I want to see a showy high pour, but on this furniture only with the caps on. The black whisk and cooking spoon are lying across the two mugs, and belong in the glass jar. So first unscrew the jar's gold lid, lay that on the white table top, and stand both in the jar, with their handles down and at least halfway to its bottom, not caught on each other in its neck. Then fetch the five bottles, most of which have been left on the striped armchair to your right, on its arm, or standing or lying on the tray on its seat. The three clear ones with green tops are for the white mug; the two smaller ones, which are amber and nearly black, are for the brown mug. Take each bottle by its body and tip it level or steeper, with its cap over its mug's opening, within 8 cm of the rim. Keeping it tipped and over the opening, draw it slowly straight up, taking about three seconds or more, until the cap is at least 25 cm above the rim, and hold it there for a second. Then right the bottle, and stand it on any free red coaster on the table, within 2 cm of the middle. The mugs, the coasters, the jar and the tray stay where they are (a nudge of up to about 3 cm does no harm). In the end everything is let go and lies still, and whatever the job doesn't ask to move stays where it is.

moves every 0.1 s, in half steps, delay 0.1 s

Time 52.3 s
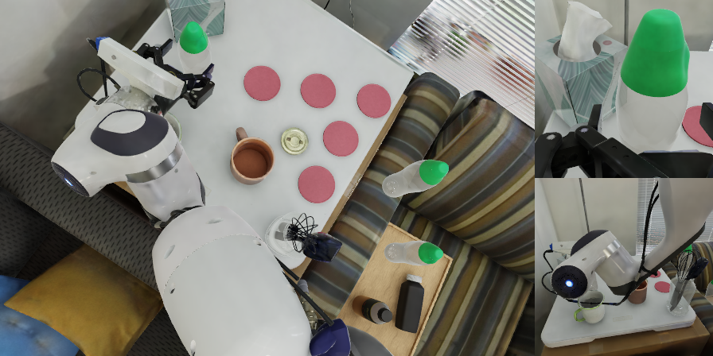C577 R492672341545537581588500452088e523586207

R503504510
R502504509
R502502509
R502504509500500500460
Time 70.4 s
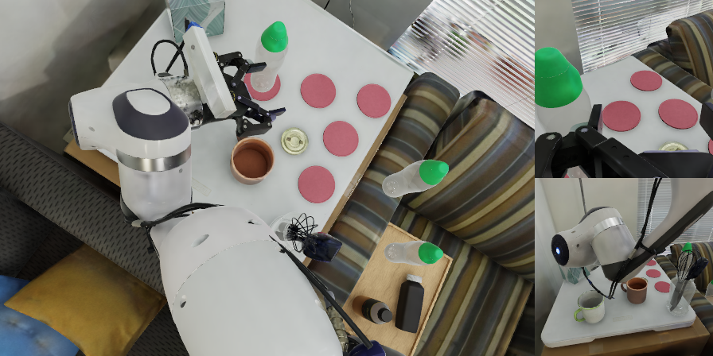C577 R533659318587535535537500407088e526575205

R552508462498522501500
R553510466500522503500
R558510472501522504500
R559510474500522503500
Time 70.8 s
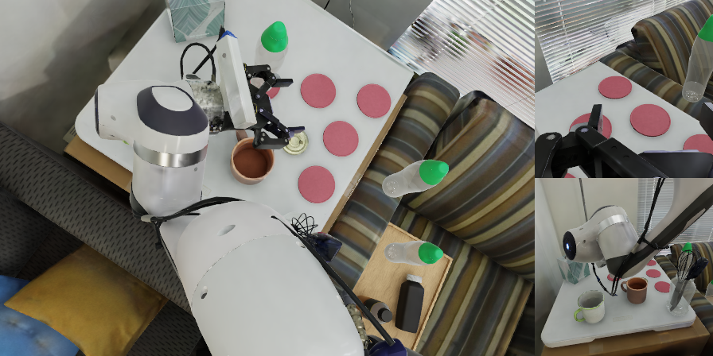C577 R544660311591535521522501402088e529573206

R559512477500520506500
R557512478500520506500
R557514481501520507500e516502507
R558514482500522506500
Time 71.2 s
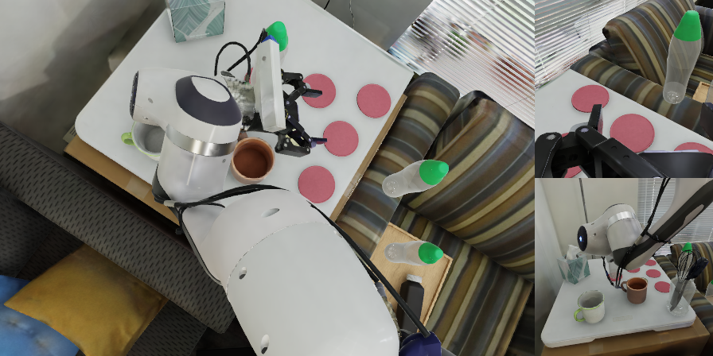C577 R557663306592538507507502400088e533573208

R555514485499520508500
R555514485499520508500
R560514484501520510500
R557514484501520510500
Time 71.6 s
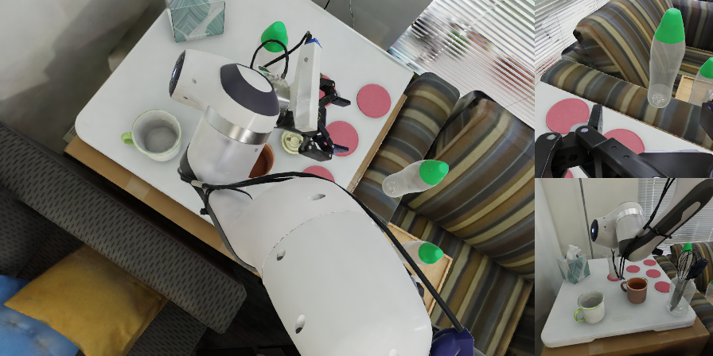C577 R570665303590542494492502400088e538573209

R554514483501522510500
R555514482501522510500
R555516482501522510500
R555516482501520510500
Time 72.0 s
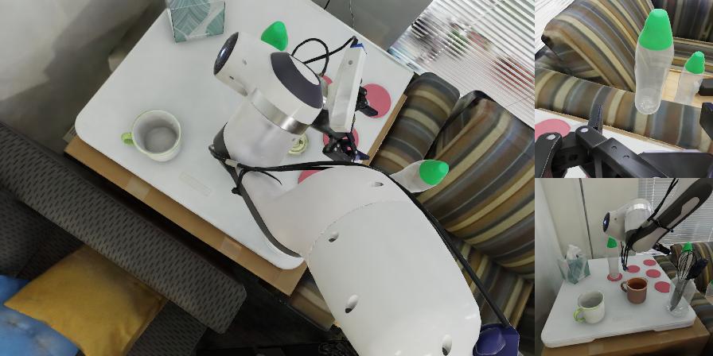C577 R582667299585548481476503403088e545573211

R553516482501520510500
R548516483501520510500
R531514490501512507500
R522512492501510504500
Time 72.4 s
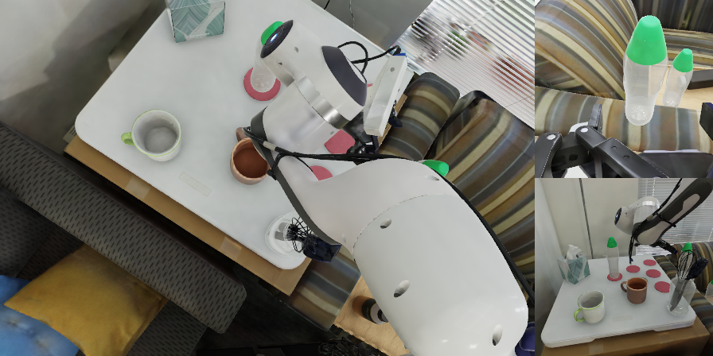C577 R594670295579554470463502407088e552574212

R517512489501508504500
R524512488500510506500
R523512493500508506500
R510510497500506503500
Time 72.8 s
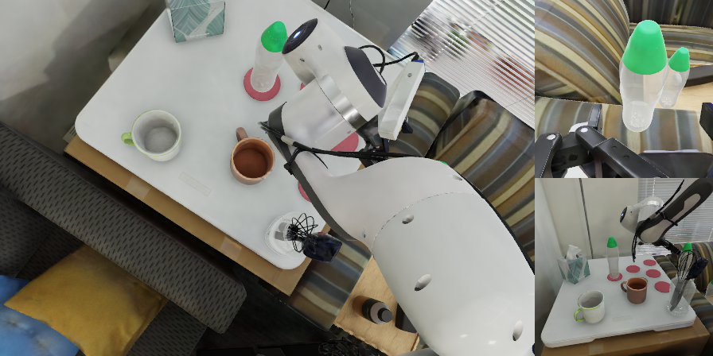C577 R599672293575556465457501410088e555574213

R503510497
R506508495498504501500
R509508495500506503500
R509510495500506503500
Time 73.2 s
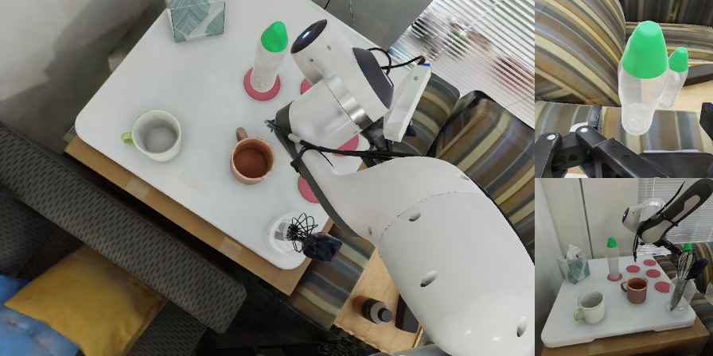C577 R601673292574556463455501411088e556575213

R507510496
R502508496
hold
hold
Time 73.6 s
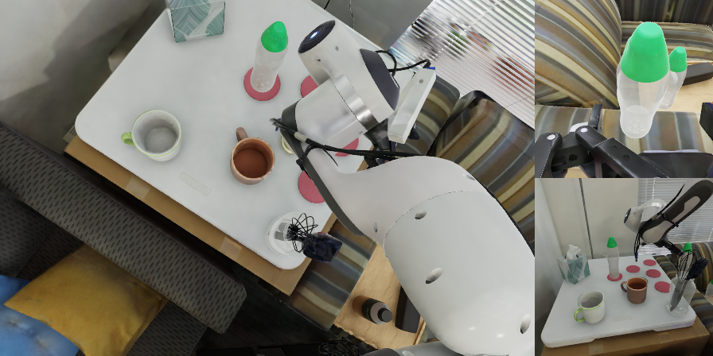C577 R603674291573557461453501412088e558576213

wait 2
R506506498
R513512494
R531526484
R540534479
R528522487
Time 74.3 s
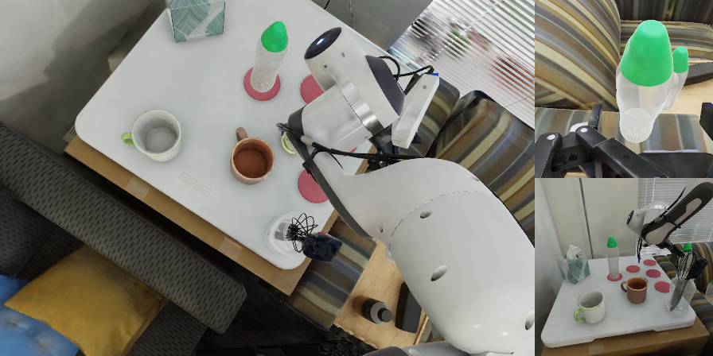C577 R607678289572557461453500412088e559576213

R521516490
R515512490
R522520486
R521516490
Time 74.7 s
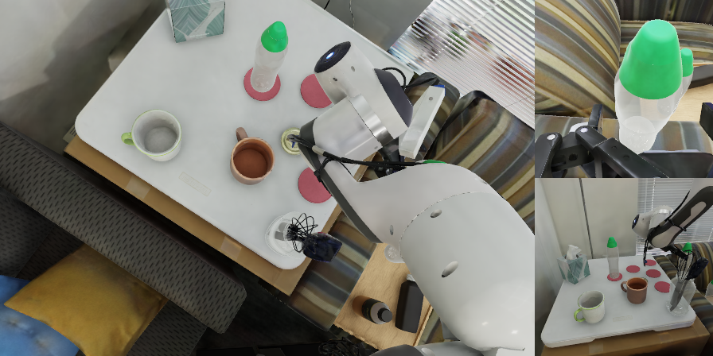C577 R611682286572557461453500412088e561575213

R515508496
R509506495
R512508495
R512508495
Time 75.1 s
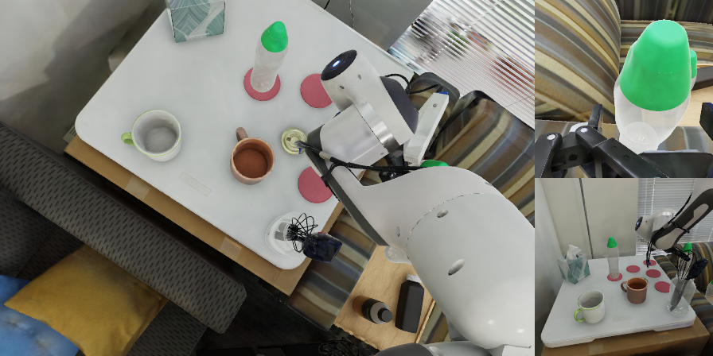C577 R614684284572557461453500412088e563575213

R509506498
R506506498
R506506498
R506506498500500500460
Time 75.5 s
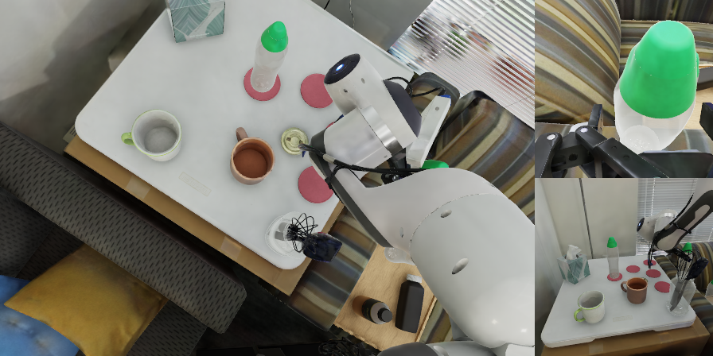C577 R616685284572557461453500412088e563575213

R506504500500500500460
R503502500500500500460
R501502502500500500460
R501502502500500500460
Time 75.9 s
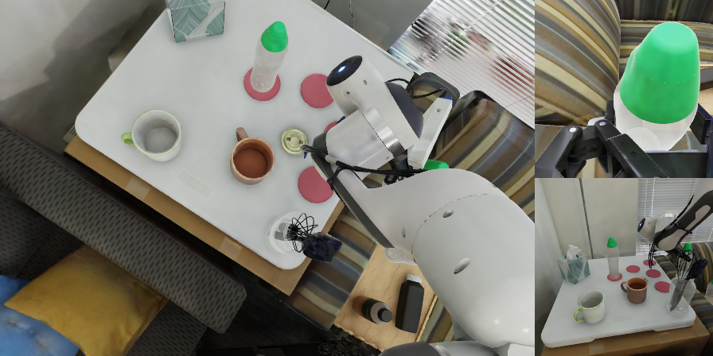C577 R617686283572557461452500412063e564575213

R501502502500500500460
R501502502500500500460
R501490502500500500460
R500480500
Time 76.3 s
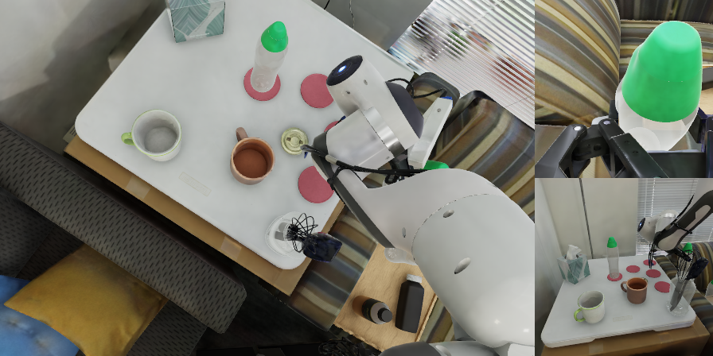C577 R617686283572557461452500412061e564575213

R494444502
R487414500503500500490
R465398506509500498490
R449406504510500497490
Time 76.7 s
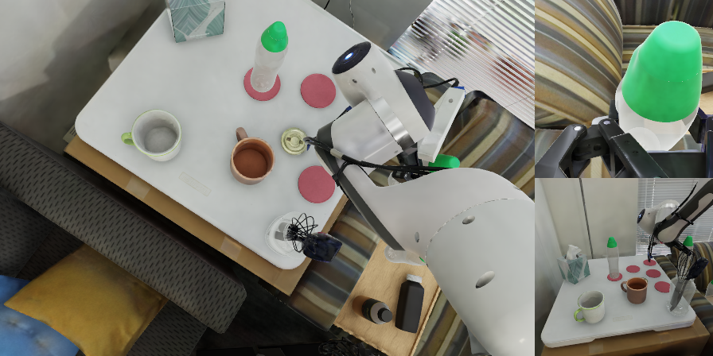C577 R615674285572558463452503412061e563568210

R440434506510500494490
R441452508509500495490
R445468507510500497490
R444468508510500497490
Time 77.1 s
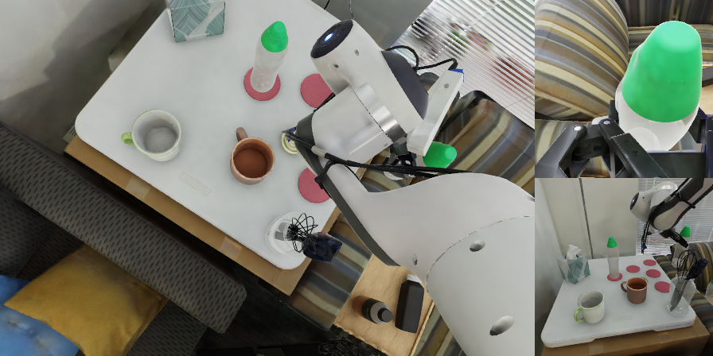C577 R604661287574559468453511412060e558559206

R440472506512500495490
R437476506512500495490
R439482505512500495490
R440482506512500495490
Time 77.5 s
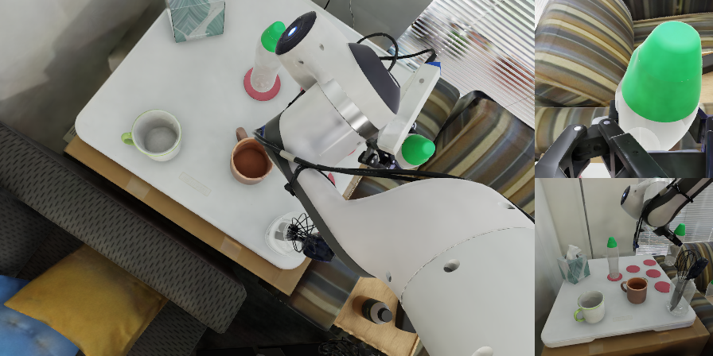C577 R591657290576559473454520413060e553556204

R437484506513500497490
R437488506513500497490
R437490503513502497490
R439492502513502497490
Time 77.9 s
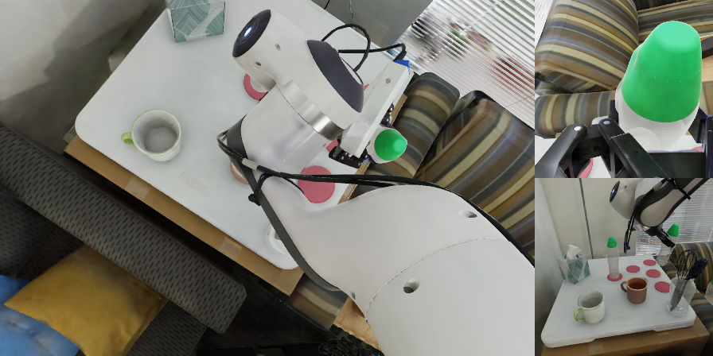C577 R578654292577560479455529416060e548555203

R436492502513502497490
R436492502516502497490
R435494500516502497490
R436496499516502500490
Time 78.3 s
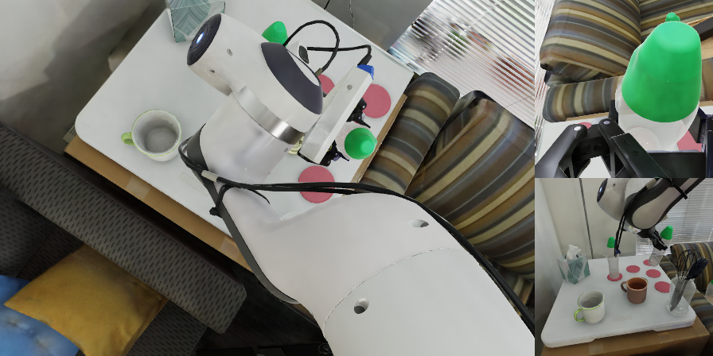C577 R565654293578560485454539420060e543555202

R436498499517504501490
R436498499518504500490
R436500499518504500490e468498487
R435502500520504502490
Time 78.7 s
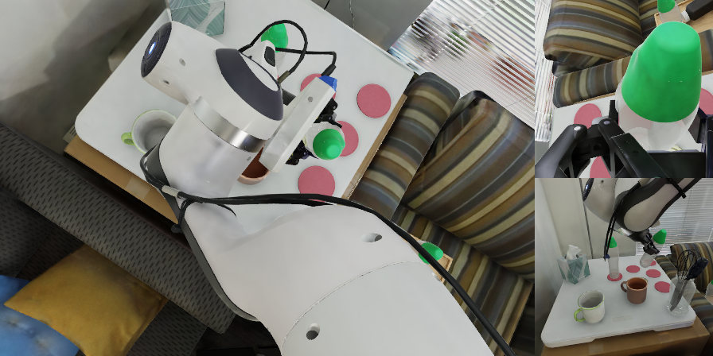C577 R551654293578562491452549427060e538555200

R436504502521506503490
R439504502522506505490
R439506505522506505490
R437506506524506506490
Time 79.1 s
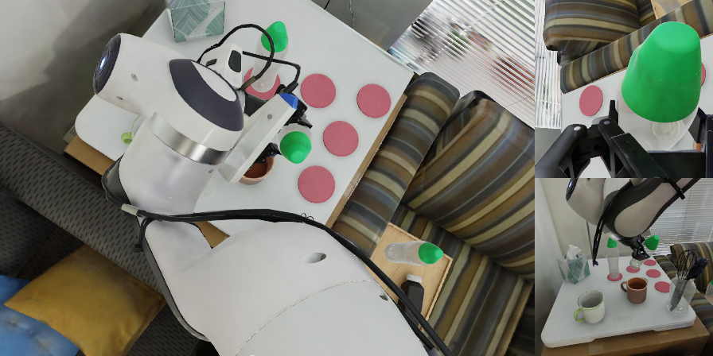C577 R538655294576565498448558437060e533555198

R437506509525508505490
R437506512526508507490
R438508516526508507490
R440506519528508508490
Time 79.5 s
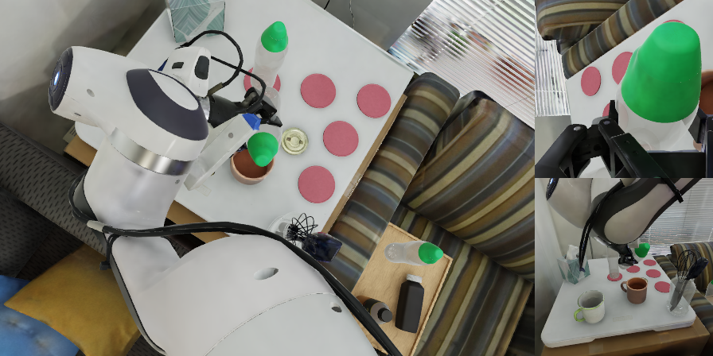C577 R524657296573568507442566452060e529556197

R443506525529508507490
R442506528531508508490
R442508531531508508490
R445506531531508508490
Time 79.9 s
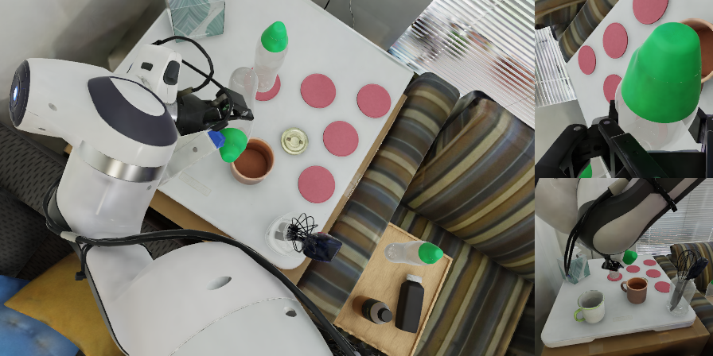C577 R512659301569571517435570471060e525559197

R447504534532508510490
R446506535532508510490
R448508538533510509490
R447510539533510509490
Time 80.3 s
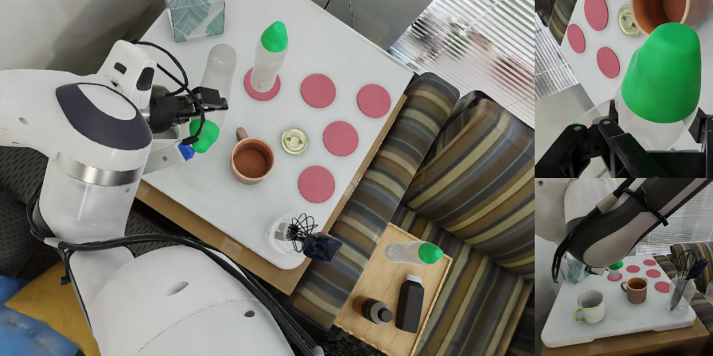C577 R500660308565571529428569491060e520564197

R447512539535510510490
R450510540536510512490
R455514540535510510490
R460518536532508507490
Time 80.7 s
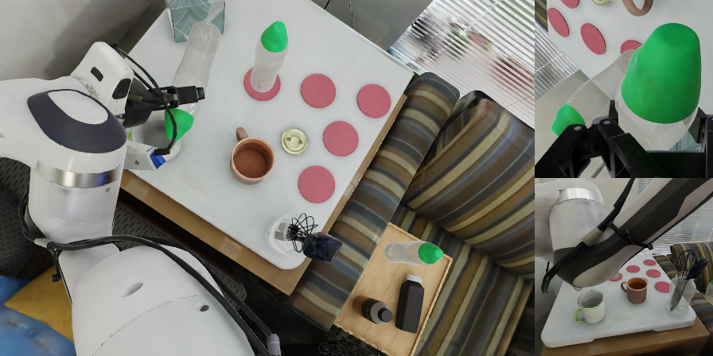C577 R490663315562567541423562514060e515572198

R474512525522506505490
R481508518518504503490
R486508517517504504490
R484514516518504503490
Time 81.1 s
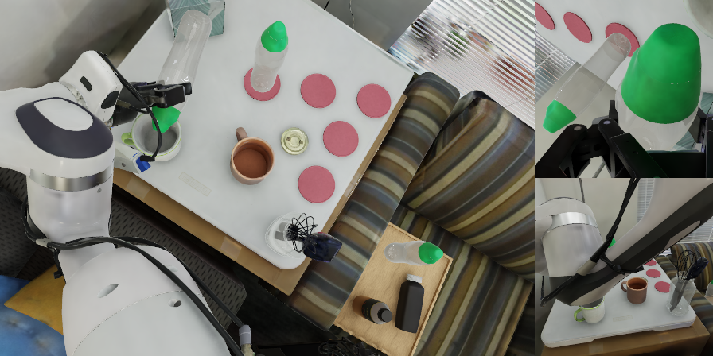C577 R485667320561562549421556527060e512580198

R486514512515504503490
R491504511511504501490
R495498507506502500490
R498502504506502500490
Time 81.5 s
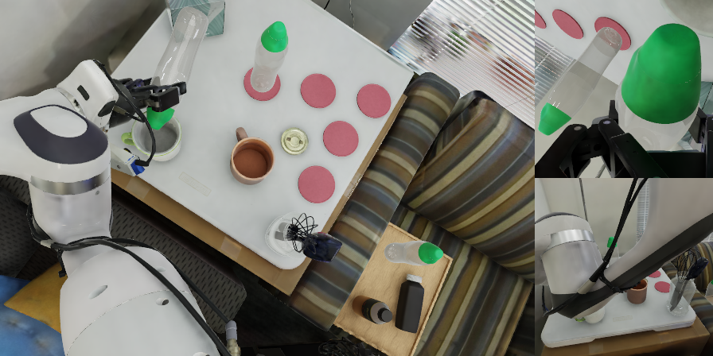C577 R482670322561559553421551534060e510585198

R497506503508502501490
R495510504510502499490
R497510503507502499490
hold
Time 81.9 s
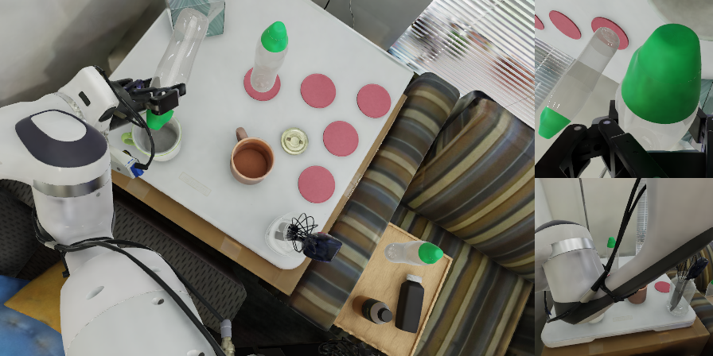C577 R482672322561557554421549537060e509588198

R501492502
R501494502
R500496500
hold
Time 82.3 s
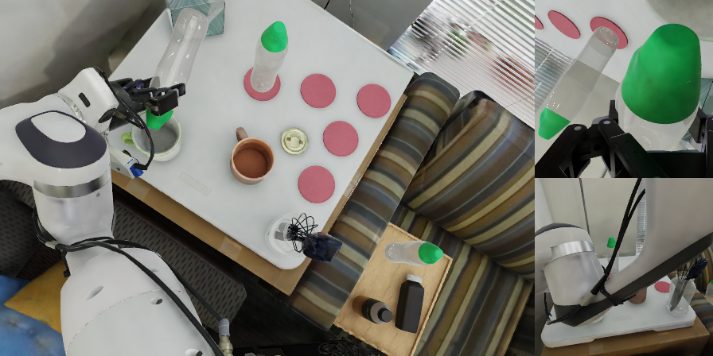C577 R482672323562556555421549538060e509589198

hold
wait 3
R500494500
R500488500
R502482499
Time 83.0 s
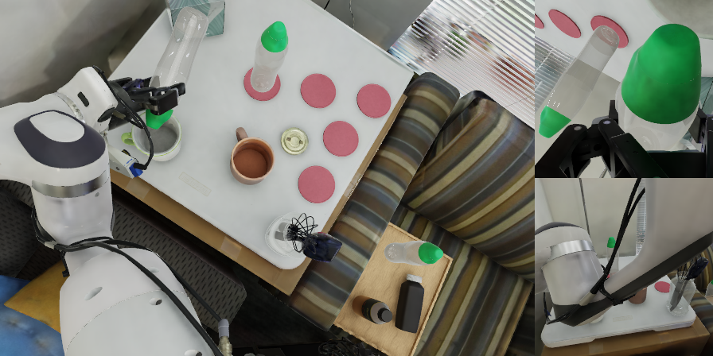C577 R482671323562556555422549538060e509588198

R502480499
R502478499
R499474498
R500474497
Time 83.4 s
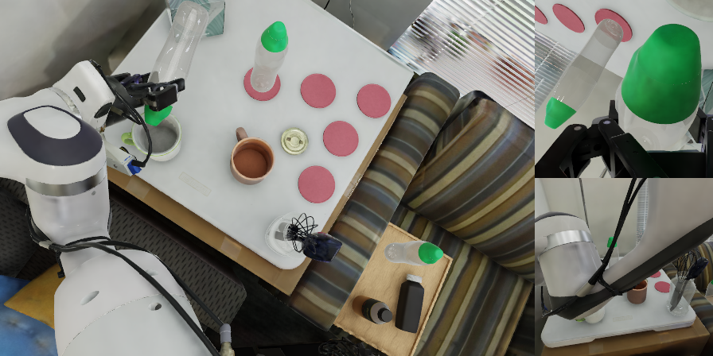C577 R482667323562556555422549538060e509585198

R500474497
R500476497
R500474497
R500474497
